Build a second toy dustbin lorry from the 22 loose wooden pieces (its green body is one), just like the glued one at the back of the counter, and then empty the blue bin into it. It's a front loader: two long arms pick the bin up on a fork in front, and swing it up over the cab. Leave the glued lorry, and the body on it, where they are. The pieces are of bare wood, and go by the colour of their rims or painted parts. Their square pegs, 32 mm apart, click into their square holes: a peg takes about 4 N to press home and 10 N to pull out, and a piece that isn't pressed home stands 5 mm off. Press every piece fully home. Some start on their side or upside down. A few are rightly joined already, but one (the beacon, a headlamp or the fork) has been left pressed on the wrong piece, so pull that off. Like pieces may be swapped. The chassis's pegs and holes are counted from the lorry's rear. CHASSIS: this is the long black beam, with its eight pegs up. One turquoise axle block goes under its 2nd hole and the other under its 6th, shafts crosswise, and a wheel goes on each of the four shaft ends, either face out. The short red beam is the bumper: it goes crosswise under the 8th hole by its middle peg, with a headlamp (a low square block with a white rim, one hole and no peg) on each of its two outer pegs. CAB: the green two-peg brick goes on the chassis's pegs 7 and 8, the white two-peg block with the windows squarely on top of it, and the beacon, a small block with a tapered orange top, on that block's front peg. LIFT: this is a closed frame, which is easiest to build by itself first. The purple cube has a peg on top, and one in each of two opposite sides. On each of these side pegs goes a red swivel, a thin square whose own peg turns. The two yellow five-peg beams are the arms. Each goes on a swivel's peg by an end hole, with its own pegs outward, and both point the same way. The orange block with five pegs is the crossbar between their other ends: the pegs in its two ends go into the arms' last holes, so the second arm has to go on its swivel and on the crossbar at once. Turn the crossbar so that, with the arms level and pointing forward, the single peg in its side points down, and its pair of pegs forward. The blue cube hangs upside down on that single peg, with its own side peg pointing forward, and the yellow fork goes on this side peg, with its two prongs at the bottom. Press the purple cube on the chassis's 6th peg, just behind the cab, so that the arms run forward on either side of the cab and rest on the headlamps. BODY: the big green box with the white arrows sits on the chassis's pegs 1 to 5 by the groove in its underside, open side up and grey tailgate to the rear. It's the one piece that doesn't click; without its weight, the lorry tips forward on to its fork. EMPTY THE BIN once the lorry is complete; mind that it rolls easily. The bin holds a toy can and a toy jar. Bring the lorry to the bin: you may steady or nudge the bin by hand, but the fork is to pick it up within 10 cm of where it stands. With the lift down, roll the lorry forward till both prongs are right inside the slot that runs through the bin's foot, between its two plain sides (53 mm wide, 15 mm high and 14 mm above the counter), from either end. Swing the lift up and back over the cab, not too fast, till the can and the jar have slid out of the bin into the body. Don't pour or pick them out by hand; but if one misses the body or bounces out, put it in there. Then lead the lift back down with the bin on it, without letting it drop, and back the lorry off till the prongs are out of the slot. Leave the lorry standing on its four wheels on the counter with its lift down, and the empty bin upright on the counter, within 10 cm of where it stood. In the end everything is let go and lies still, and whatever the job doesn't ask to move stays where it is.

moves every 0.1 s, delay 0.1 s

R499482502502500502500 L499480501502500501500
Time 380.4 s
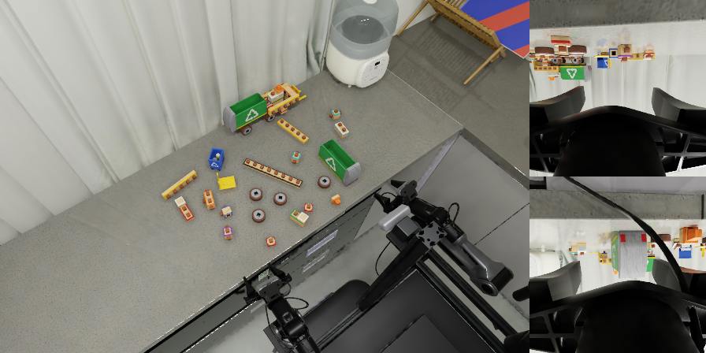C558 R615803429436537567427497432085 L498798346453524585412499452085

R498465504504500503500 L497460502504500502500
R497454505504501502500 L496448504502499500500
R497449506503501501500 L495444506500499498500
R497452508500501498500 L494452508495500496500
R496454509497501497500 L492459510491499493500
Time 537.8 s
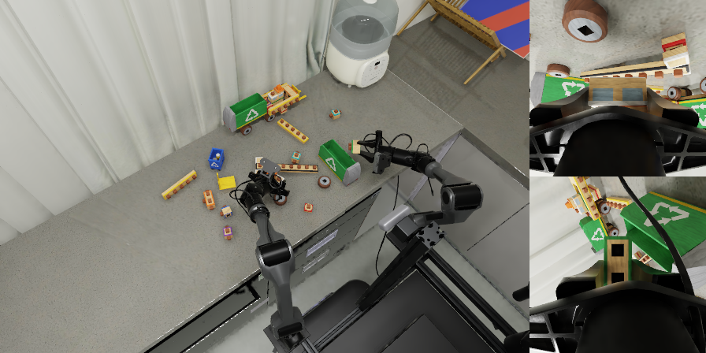C558 R589780460416534542508584447031 L511797436540562567413502550063

R481494475512488497490 L469486506503491502490
R478494472514486497490 L482489506503495502490
R475493470515484497490 L492490506503497502490
R474492470515484497490 L494491506503498503490
R473491470515484498490 L494492506503497503490
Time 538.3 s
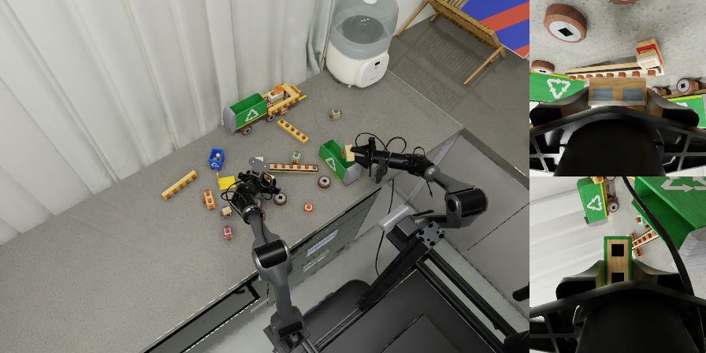C558 R580777449410531530521593469031 L505796436537562569411503545063

R473490471515484499490 L493492506503497503490
R473488473516483500490 L495493505502498502490
R472487474516483500490 L496494505502498502490
R471487475516483501490 L497496504
R470489476515483501490 L498498502
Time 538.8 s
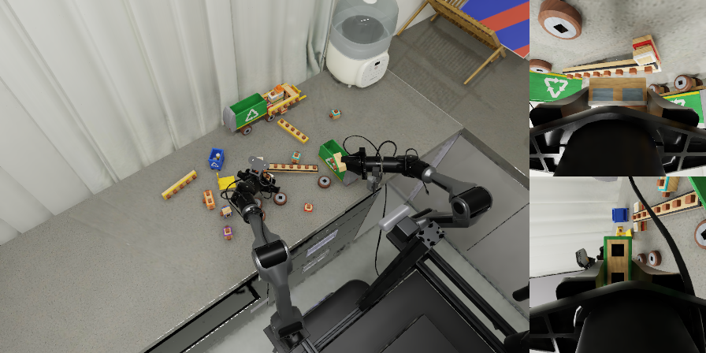C558 R569772436405527513527596498031 L504794437535562570410500544063

R469490476514483501490
R468490477514483502490
R467490477515484503490
R467490477515484503490
R466490477516484504490
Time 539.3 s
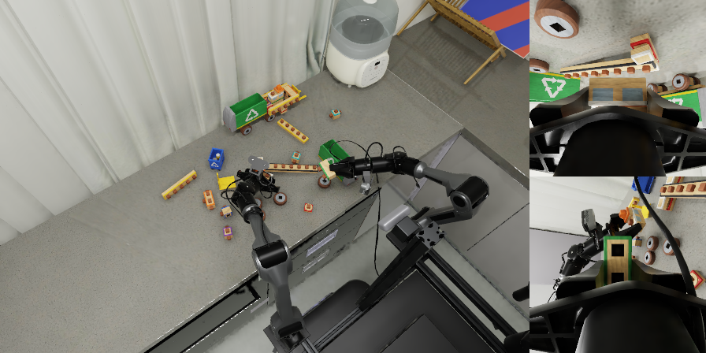C558 R555767424403523492520594529031 L503794437534562570410500544063

R465489478516485505490
R464489478516485506490
R464488480516486507490
R475492487511491505490
R477492490510493506490
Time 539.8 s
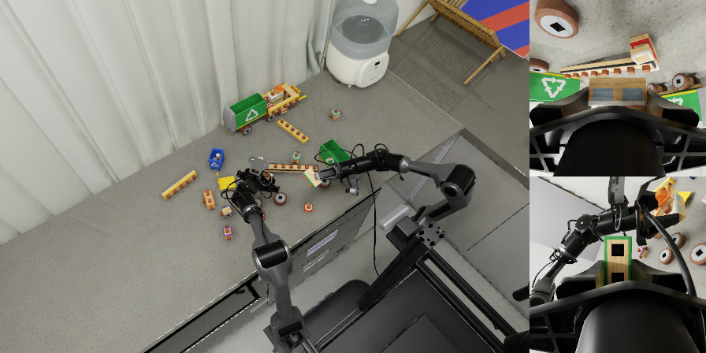C558 R543763416405520477506587550031 L503794437534562571410500544063

R477492491510493506490
R476491492511493507490
R484492494508495505490
R486493497506497505490
R487493499506498505490
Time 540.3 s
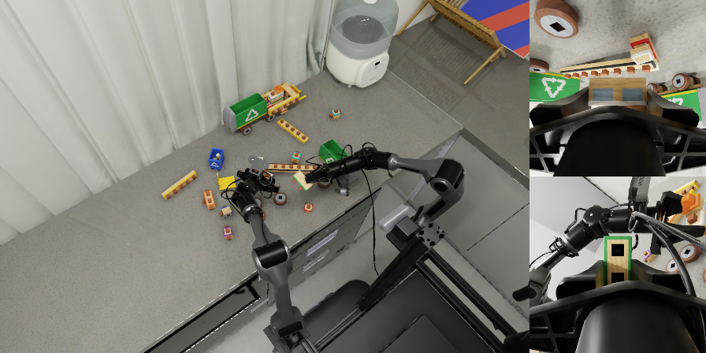C558 R535762413406517471496580560031 L503794437534562571410500544063

R486493500506498505490
R488493500506498505490
R489493500505498504490
R490492499505499504490
R490492499505499504490
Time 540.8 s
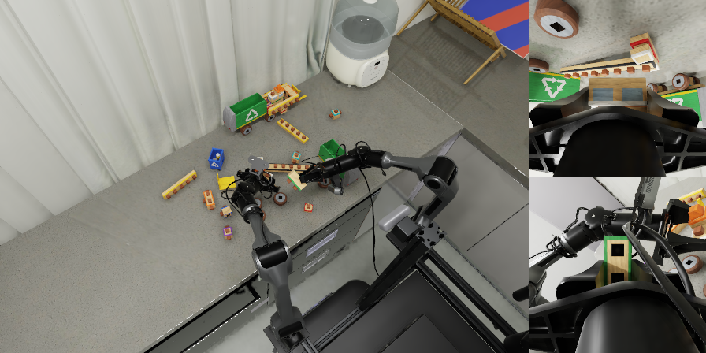C558 R531762413406516469492576565031 L503794437534562571410500544063

R491492499505499504490
R494493500503499504490
R497493500502500503490
R498493499
R499492500
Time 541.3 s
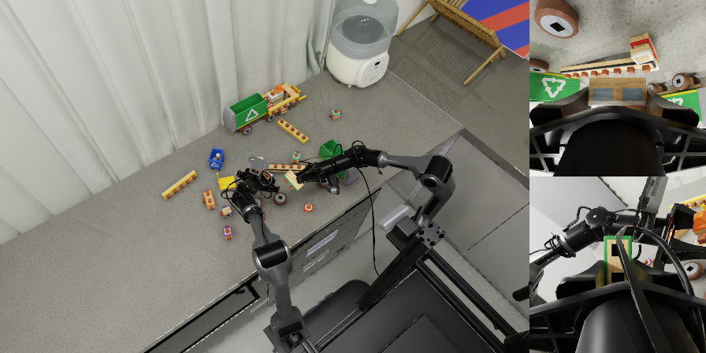C558 R529762413406515468489573567031 L503794437534562571410500544063

R499492500
R499492500
R499494499
R500495499
R500497500
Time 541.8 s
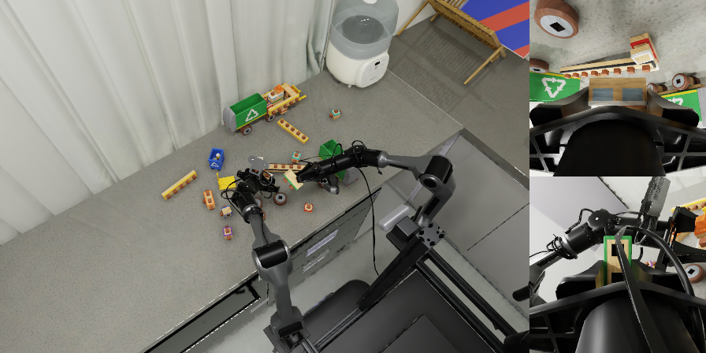C558 R529761413406514468488573567031 L503794437534562571410500544063

R500498500
R501498500
hold
hold
hold
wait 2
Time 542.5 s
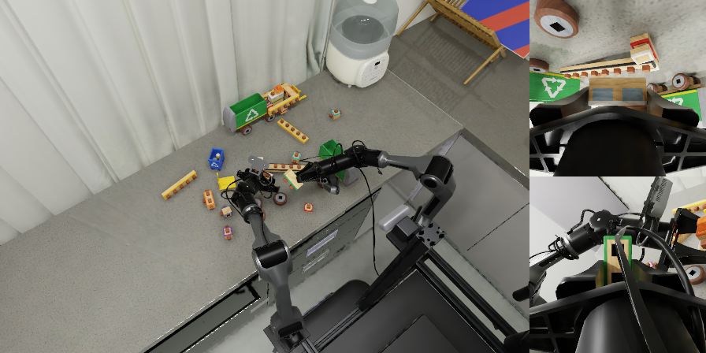C558 R529760413406513469488573567031 L503794437534562571410500544063

hold
L487499497498495494490
L474498493496490489490
L470496489494487484490
L471495486493486481490
L479494485492486480490
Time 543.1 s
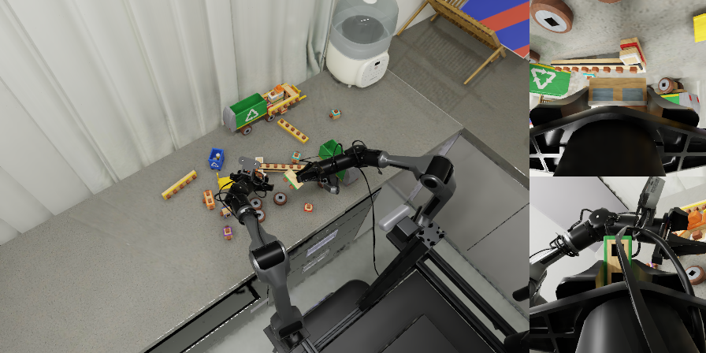C558 R529760413406513469488573568031 L494792435532561573406512531063

L486493485492487480490
L491491485492487480490
L492490484493487481490
L494490483493487482490
L495491482492487481490
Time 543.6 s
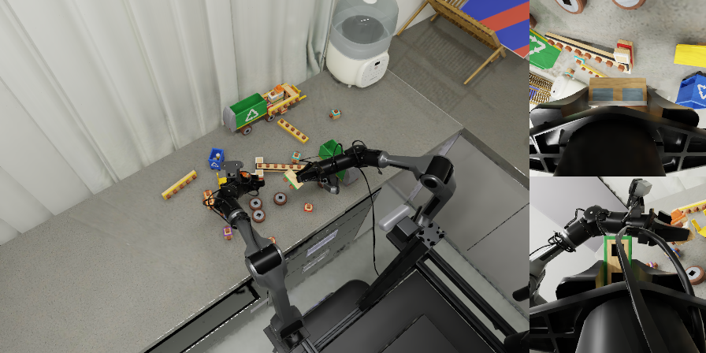C558 R529760413406513469488573568031 L488787430531559575408538508063

L497494481491487481490
L499496481491486480490
L501497481491486480490
L502497481491486480490
L503497481491487480490
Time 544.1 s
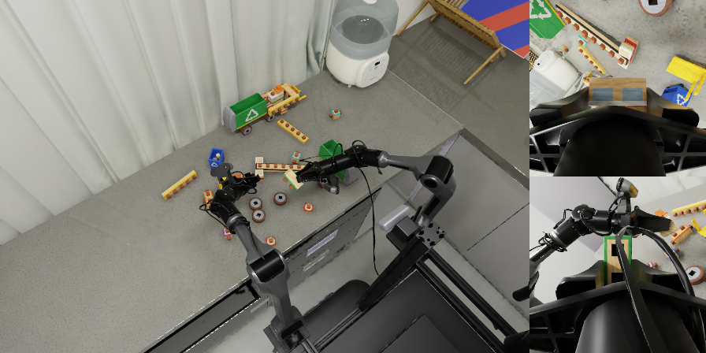C558 R529760413406513469488573568031 L487781424529558576420559485063

L503497482491487480490
L505498482491487480490
L506499482491486480490
L507499482491486479490
L507499483490486479490
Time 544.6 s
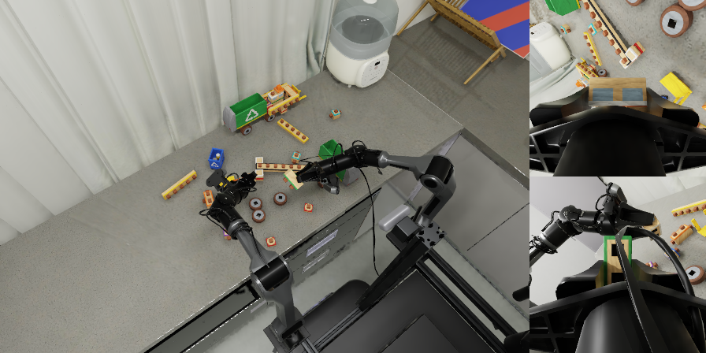C558 R529760413406513469488573568031 L488775417527558577442574465063

L508500483490487479490
L509501484490487480490
L510501484490487480490
L511502485490486480490
L512502485490486479490
